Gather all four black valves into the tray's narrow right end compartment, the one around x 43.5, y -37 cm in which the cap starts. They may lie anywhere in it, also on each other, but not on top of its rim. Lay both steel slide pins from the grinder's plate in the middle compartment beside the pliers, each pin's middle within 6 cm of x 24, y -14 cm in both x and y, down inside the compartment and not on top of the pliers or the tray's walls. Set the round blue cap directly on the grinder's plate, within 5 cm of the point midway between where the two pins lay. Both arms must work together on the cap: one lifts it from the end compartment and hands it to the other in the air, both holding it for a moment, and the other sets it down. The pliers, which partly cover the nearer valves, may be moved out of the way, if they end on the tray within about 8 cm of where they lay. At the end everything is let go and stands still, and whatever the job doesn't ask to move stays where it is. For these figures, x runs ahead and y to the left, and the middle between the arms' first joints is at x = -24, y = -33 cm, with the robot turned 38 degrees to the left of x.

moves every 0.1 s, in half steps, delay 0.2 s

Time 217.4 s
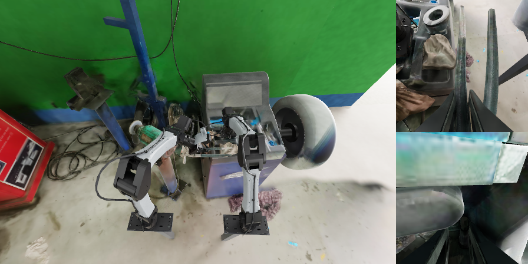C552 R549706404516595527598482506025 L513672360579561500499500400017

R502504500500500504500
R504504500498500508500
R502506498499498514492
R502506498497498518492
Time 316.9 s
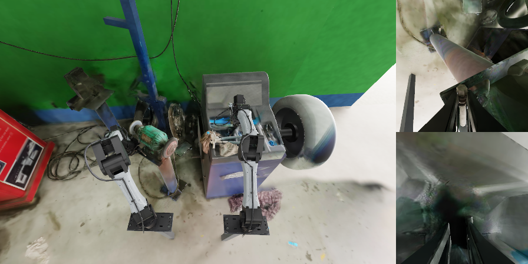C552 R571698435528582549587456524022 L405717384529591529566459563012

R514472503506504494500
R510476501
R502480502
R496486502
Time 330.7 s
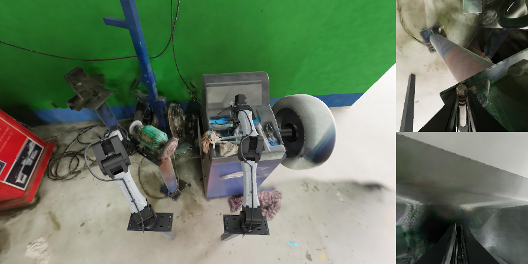C552 R573698441529579555587455518009 L405716384529591529566459563012

R502484500
R504484500
R502484500
R502486500
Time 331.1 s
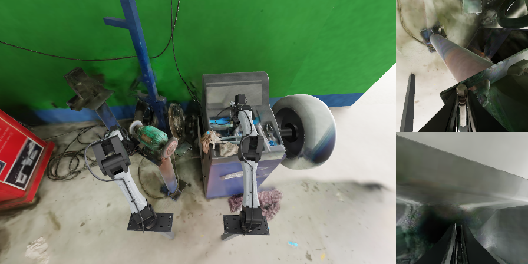C552 R573698441529578555587455518009 L405716384529591529566459563012

R502488500
R502494500
hold
hold
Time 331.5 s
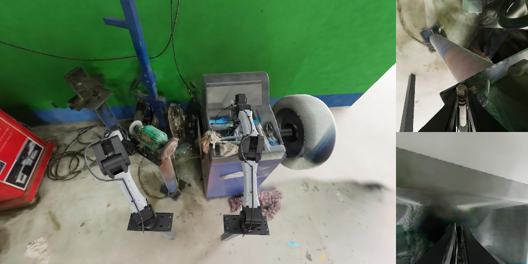C552 R573696441529577556587454517008 L405716384529591529566459563012

hold
R502490500502500502493 L500496500
R500478500504498506493 L500492498
R498466500506498508493 L500488498
R496460500509496511493 L500484500
R500458500509496513493 L498480502
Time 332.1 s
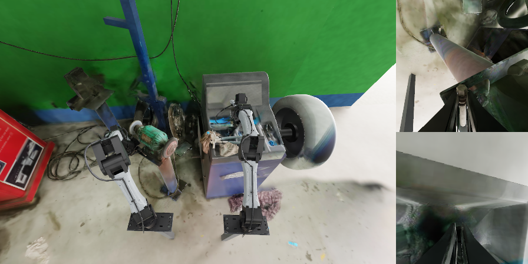C552 R573695441530577556587454517008 L405716384529591529566459563012

R502460498509494515493 L496474504
R504460498507496518493 L494468504
R504458498505494520493 L492466502
R510456493507496522493 L490460501
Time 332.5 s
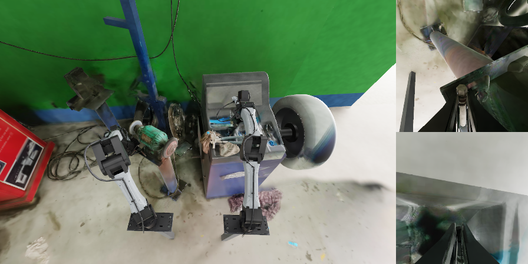C552 R574688441527575560588456515008 L406716383530591527566459563012

R516452497511496521493 L488458501
R531470482503496524493 L484454497
R540478470497498524493 L480452495506502502490
R550490459491498525493 L478450493506502502490
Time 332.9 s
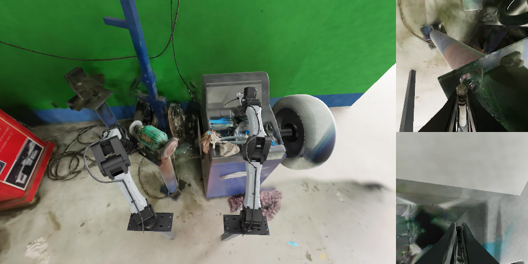C552 R577680439522575563591461515008 L406712382530591527566460564012

R556492457491498525493 L478450495506502502490
R534488474497496520493 L484462499506502504490
R535478476503494518493 L488474503506502504490
R538478472503492518493 L494484502506502502490
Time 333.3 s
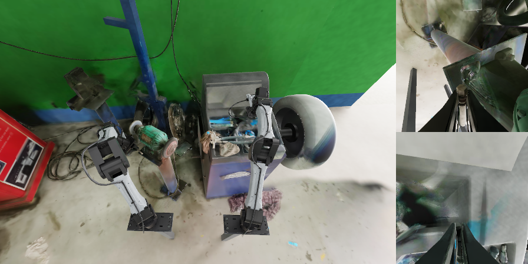C552 R589679431515581556595473513008 L404705380530591527565459564012

R526486470499490516493 L494488500
R538500464495492518493 L494488500
R544514459493492520493 L494490500
R529508474497492516493 L496492500
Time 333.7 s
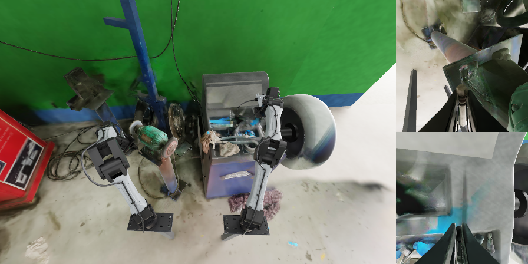C552 R597676426511583555597479512008 L403704380530591528566459563012

R531512474497492514493 L498494502
R530516470497492516493
R532526468495492516493
R536538462493492518493
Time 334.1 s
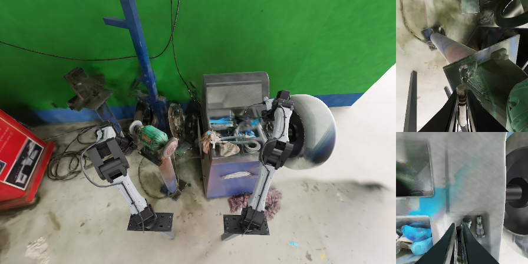C552 R605678419506585552598486511008 L403703380530591529566458562012

R530552462493492516493
R520560467493492516493
R511554475497490514493
R509544479501490512493
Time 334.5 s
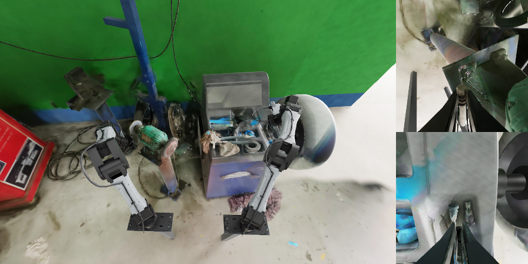C552 R613683413502588548599491511008 L403702381530591529566458562012

R505538484503492510493
R503532486503492510493
R497528490502492508493
R494526496502492508493
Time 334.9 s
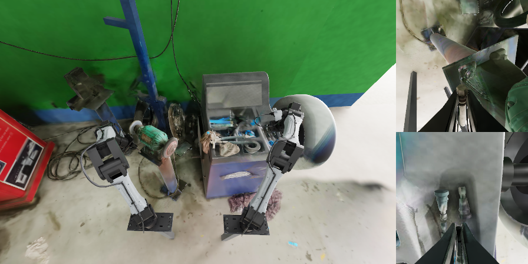C552 R617693409499589545599496511008 L402702381530591529566458562012

R490522499502494508493
R490520501504494508493
R490514501504494506493
R490506501502494506493
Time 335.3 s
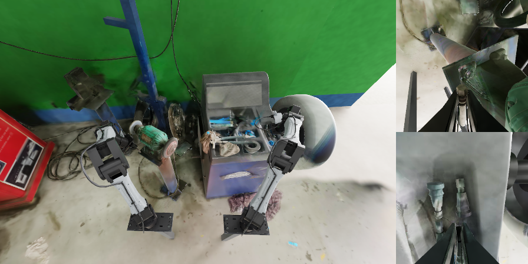C552 R618697408498589545599496512008 L402702381530591529566458562012

R492500500502494506493
R492498502504494506493
R492498502504494506514
R492498502504494506512
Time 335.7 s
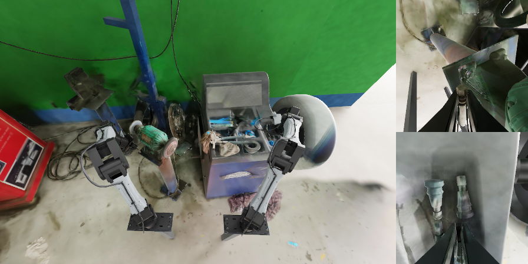C552 R617698407498589545599497512008 L402702381530591529566458562012

R494498502502496506509
R496498500
hold
hold
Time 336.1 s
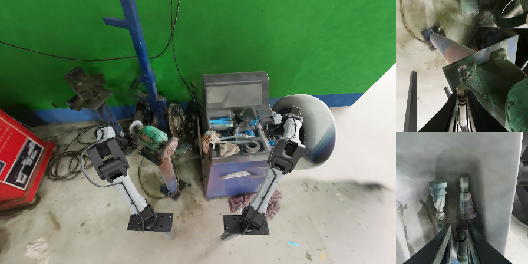C552 R617698408495589546599498514020 L402702381530591529566458562012

hold
hold
R500482498
R500464496
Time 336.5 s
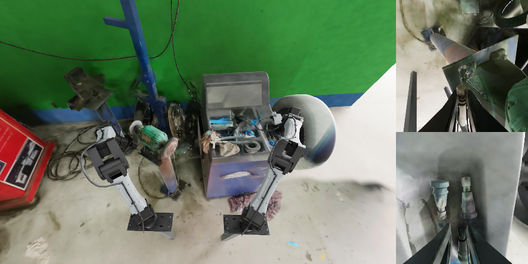C552 R616698407494589546599499514020 L402702381530591529566458562012

R501456486498500496500
R501452480496498494500
R500460462492498494515
R503464458491500490515
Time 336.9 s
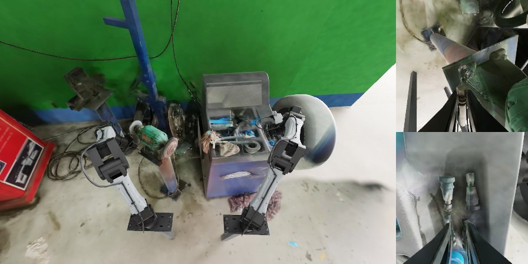C552 R615695405492590543599502515020 L402702381530591529566458562012

R506474460491500490508
R503492456487500491513
R501514458486500493513
R501524458484502495506
